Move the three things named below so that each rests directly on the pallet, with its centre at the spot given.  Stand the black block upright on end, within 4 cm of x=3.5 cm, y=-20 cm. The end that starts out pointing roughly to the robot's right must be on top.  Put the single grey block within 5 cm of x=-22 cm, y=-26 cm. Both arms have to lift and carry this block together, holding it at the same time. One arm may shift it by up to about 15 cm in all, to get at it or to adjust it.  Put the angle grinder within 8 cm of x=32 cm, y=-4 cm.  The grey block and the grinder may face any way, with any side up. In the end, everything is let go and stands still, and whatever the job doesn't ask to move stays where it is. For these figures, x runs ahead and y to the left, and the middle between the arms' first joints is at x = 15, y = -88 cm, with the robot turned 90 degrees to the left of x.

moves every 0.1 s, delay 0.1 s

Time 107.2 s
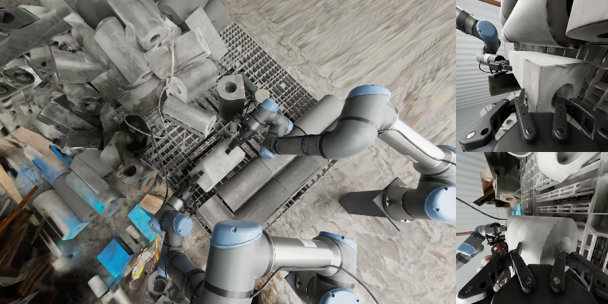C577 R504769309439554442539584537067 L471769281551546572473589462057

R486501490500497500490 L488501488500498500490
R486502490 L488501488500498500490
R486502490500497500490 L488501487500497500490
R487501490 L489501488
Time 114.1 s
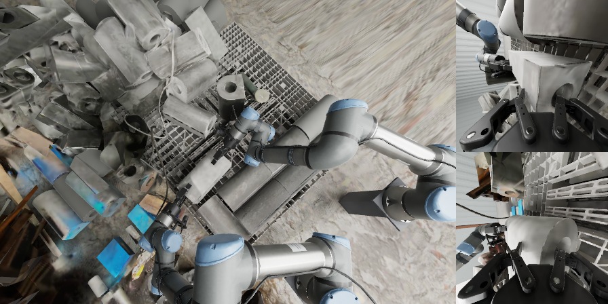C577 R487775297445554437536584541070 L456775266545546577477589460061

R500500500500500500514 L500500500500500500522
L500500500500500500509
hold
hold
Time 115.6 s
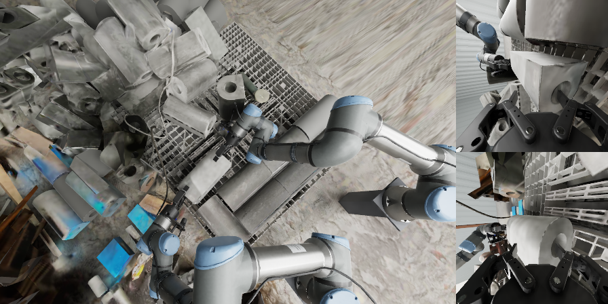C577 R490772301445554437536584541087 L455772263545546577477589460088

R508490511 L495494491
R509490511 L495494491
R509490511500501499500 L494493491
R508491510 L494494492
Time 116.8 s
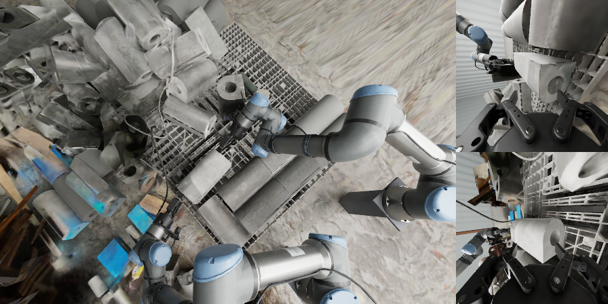C577 R495759310445562444545579542087 L450766255545546577477589460088

R499451517510511488500 L504470482
R499452517509512488500 L505470482
R500453517509512489500 L506469482
R499452517509512488500 L505469482
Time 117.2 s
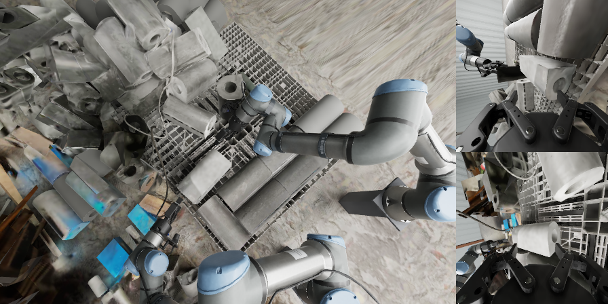C577 R495740317448576461563565543087 L452755248545546577477589460088

R500453517510511488500 L505469482
R499451518510511488500 L505470482
R499465512507508492500 L504481488
R499479507504505496500 L502492495
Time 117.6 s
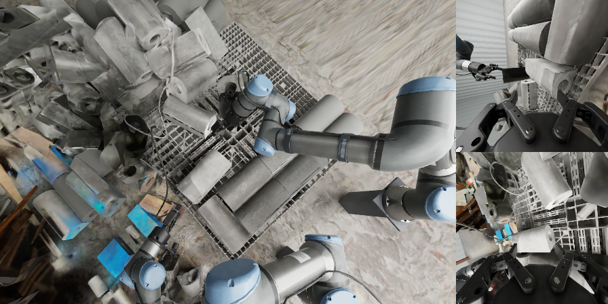C577 R495724323456587478577549541087 L453744242545546577477589460088

R499492503501502498500
R499491503501502498500
R499492503501502498500
R500493502
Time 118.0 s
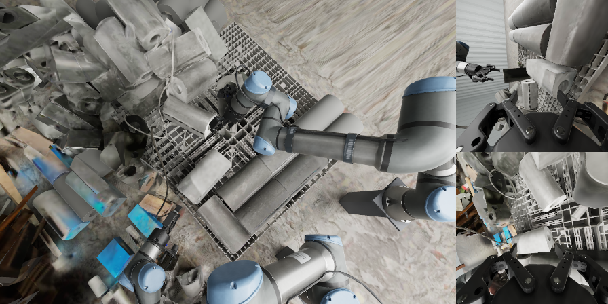C577 R495721324457588480579547539087 L453744242545546577477589460088

R499493502501501499500
R499494501501501499500
R499494502501502499500
R499495501501501499500
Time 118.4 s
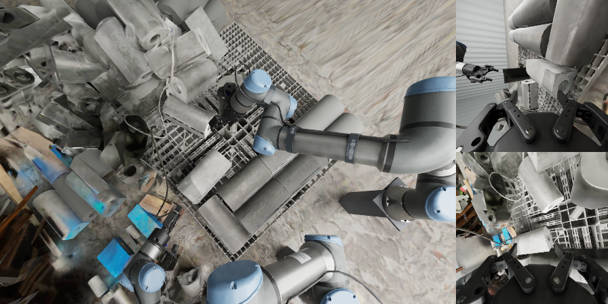C577 R495719325458589482580545539087 L453744242545546577477589460088

R499495501501501499500
R499496501
R500496501501501499500
R500496501
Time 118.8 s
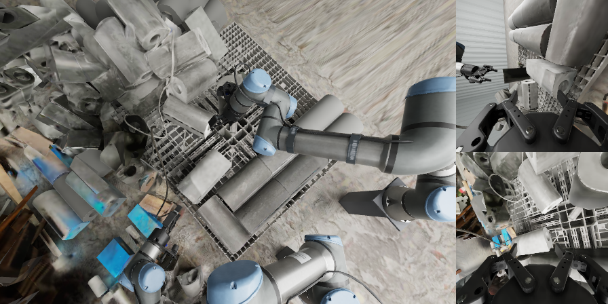C577 R495718325459590483581544538087 L453744242545546577477589460088

R499496501
R499496501500501499500
R499497501
R500497501
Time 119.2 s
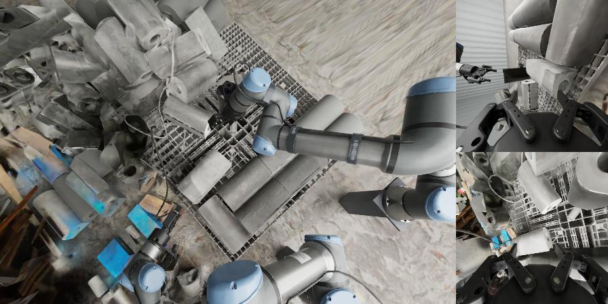C577 R495717325460590484582543538087 L453744242545546577477589460088

R499497501501501500500
R499496501
R499497501
R500497500501500499500
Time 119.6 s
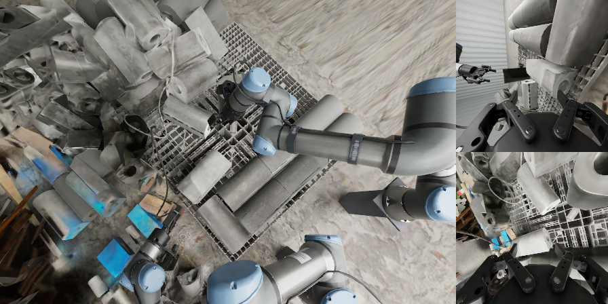C577 R494716326460591485583542537087 L453744242545546577477589460088

R500497501
R500497500
hold
hold
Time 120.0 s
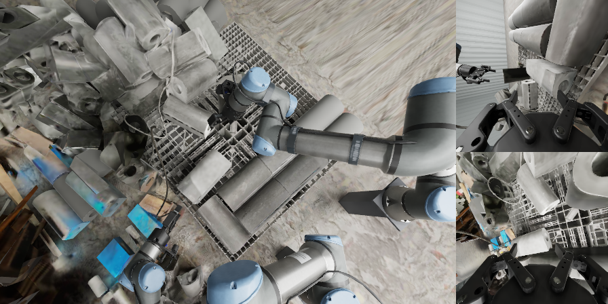C577 R495715326461591486583541538087 L453744242545546577477589460088

hold
hold
R498502504500501499500
R495505516502504497500
R490510533504507493500
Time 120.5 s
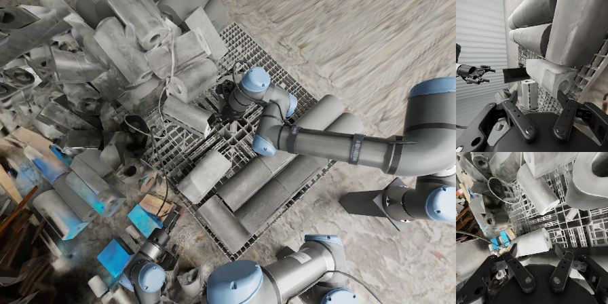C577 R494715327461591487583541537087 L453744242545546577477589460088

R489516550507510490500
R490519561509512488500
R494521568511514486500
R499520570511514485500
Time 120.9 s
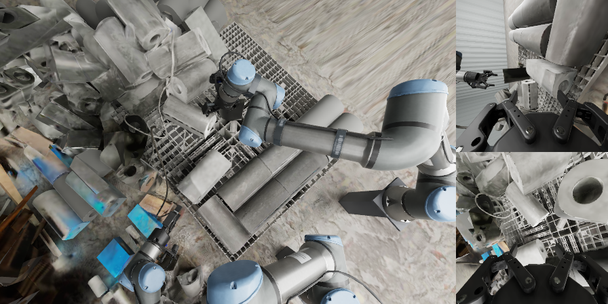C577 R490720344472596500592527529087 L453744242545546577477589460088

R505518567511514486500
R510515561511512487500
R513513552510511489500
R512509541508508491500
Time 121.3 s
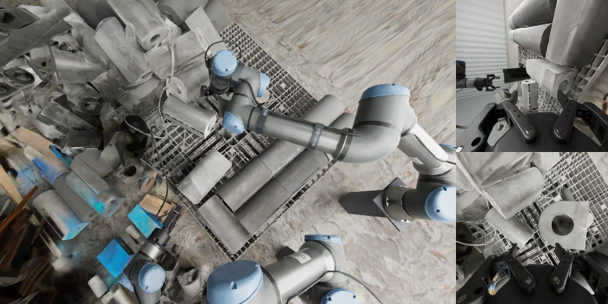C577 R492725370492598518599505515087 L453744242545546577477589460088

R510508526504505494500
R505505512502502497500
R502504504
R501503501
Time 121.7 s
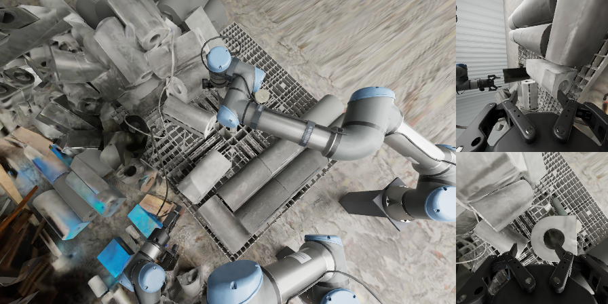C577 R495727376498597523599500510087 L453744242545546577477589460088

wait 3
R500501501
R500502501
R500503501
R501505501
R501506501
R501506501
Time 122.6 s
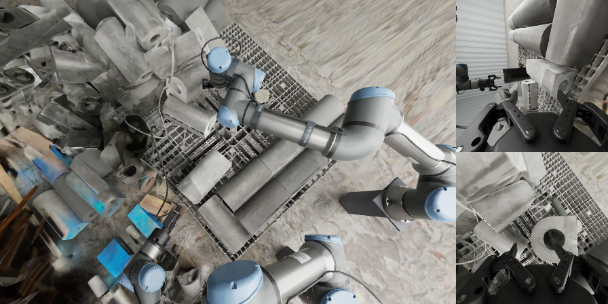C577 R494727376498597523599500510087 L453744242545546577477589460088

R501505502
R501505502
R501505502
R501506502
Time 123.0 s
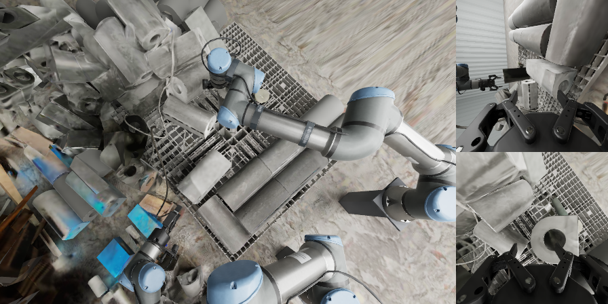C577 R494728376498597523599500510087 L453744242545546577477589460088

R501507502
R501507502
R501505502
R501505502
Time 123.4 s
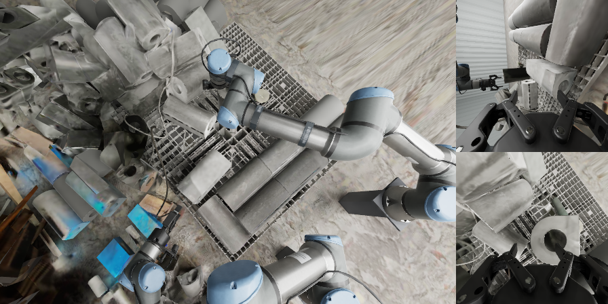C577 R494729376498597523599500510087 L453744242545546577477589460088

R501506502
R501506502
R501505502
R501505502
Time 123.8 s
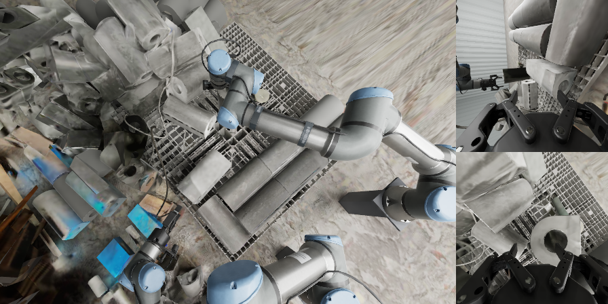C577 R494730377498597523599500510087 L453744242545546577477589460088

R501506501
R501506501
R502507501
R502507502
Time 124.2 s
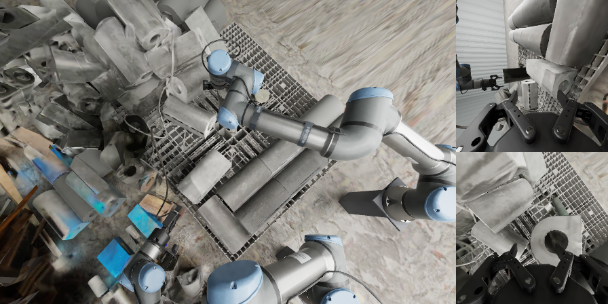C577 R494731377498597523599500510087 L453744242545546577477589460088

R502507502
R501505502
R500505502
R501505502
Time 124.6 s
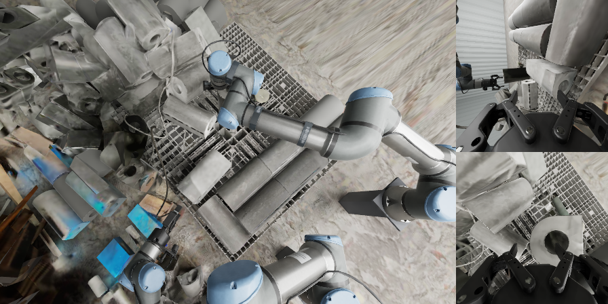C577 R494732377498597523599500510087 L453744242545546577477589460088

R501505502
R501505502
R501505501
R501506501
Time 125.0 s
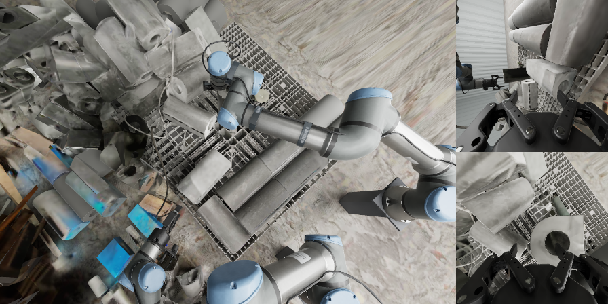C577 R494733377498597523599500510087 L453744242545546577477589460088

R501505502
R501505502
R501506502
R501505502
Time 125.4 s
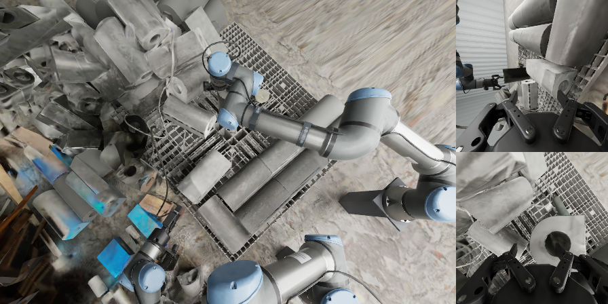C577 R494734377498597523599500510087 L453744242545546577477589460088

R501506501
R501506501
R501507501
R501507501
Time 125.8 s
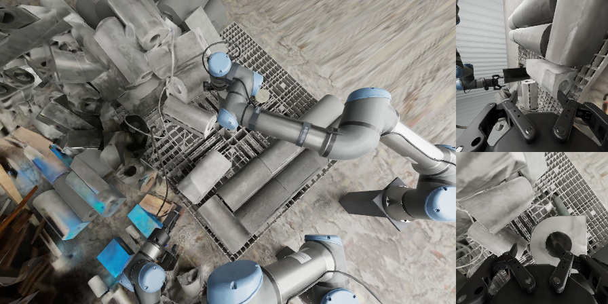C577 R494735378498597523599500510087 L453744242545546577477589460088

R502507502
R502506502
R502506502
R501507501
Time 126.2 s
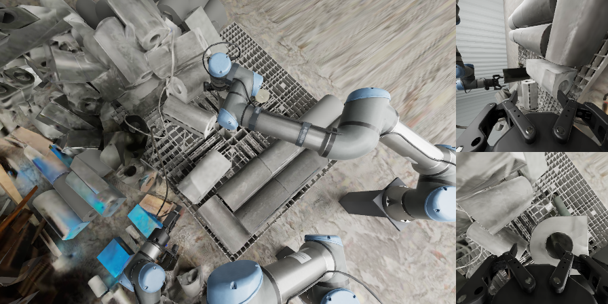C577 R494736378498597523599500510087 L453744242545546577477589460088

R501507501
R501507501
R501506502
R502506502
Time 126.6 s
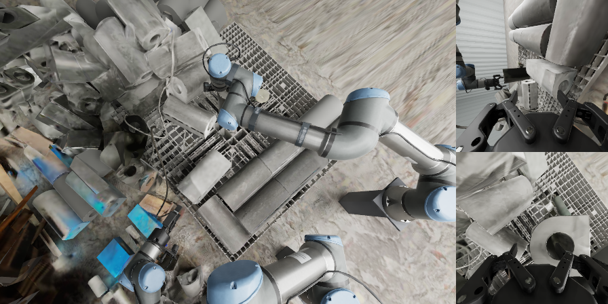C577 R494737378498597523599500510087 L453744242545546577477589460088

R501505502
R501505501
R501505501
R501505502
